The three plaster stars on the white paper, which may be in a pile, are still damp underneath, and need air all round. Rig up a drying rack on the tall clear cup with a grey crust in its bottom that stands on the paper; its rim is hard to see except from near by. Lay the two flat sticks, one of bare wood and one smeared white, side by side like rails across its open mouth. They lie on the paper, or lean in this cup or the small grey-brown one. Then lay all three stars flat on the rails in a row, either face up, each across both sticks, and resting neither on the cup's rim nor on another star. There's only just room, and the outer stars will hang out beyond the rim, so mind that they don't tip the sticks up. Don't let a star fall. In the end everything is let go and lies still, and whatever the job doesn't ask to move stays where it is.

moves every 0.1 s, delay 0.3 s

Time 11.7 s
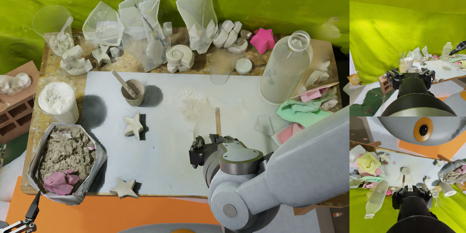C568 R511709327487581557402500479020e582583301 L422710304525525593597500474102e440670153

R473501521501487501500
R478501521502489500500
R477501521502488501500e500507504
R474502522501487501500e502510504
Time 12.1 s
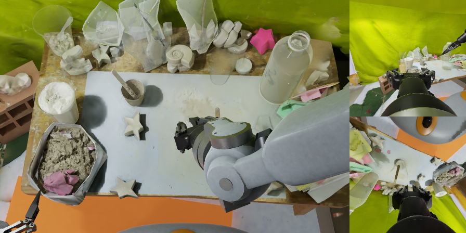C568 R502709335477580556407499463020e583585301 L422710304525525593597500474102e440670153

R477501522501490501500
R476500522501489501500
R473500522501486501500
R477500523502488500500e497511506
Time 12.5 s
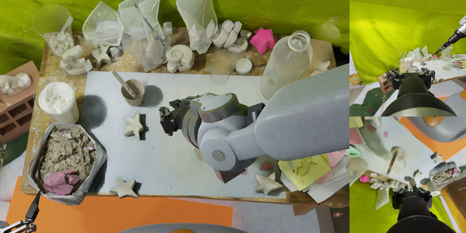C568 R491710345465578552416499445020e582587303 L422710304525525593597500474102e440670153

R479501522501489500500e498514507
R477501518500490502500
R481500519501492501500
R484501513501492500500
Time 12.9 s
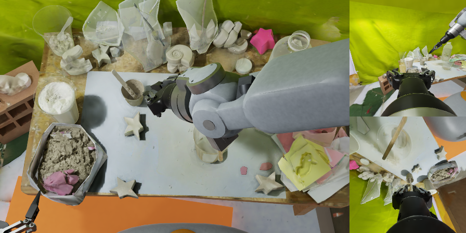C568 R481710352456578544429500429020e580590305 L422710304525525593597500474102e440670153

R487502511501494500500e499513505
R491505508500496500500e503517505
R491505505499497501500
R493504504500497501500
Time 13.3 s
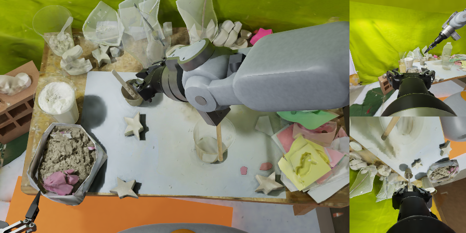C568 R476710358451577541437501423020e577593307 L422710304525525593597500474102e440670153

R494503503500497501500
R495503503
R495503504500498500500e503512503
R495503502500497500500e504513503
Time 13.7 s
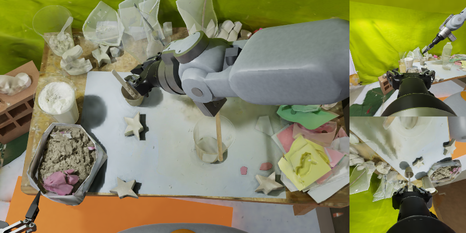C568 R473712361448577538440500420020e578597308 L422710304525525593597500474102e440670153

R494502502
R497501501
R498501499
R498500498
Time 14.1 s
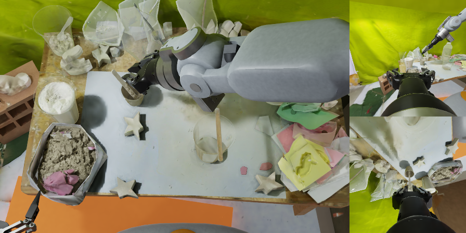C568 R471713363447576537443500418020e578600309 L422710304525525593597500474102e440670153

R498500498
R498500499
R498500499
R499500498
R499500498
R499500498
R499500498
R499500498
R499500498
R499500498
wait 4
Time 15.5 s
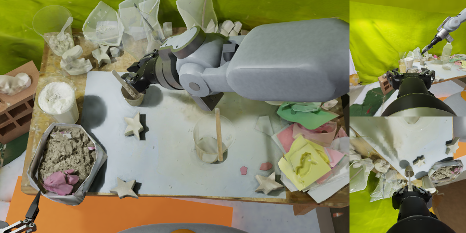C568 R471713363447576537443500418020e578601310 L422710304525525593597500474102e440670153

R497512501
R495524503
R494527505
R492522507e496527506
R490518508e497529505
R489518508
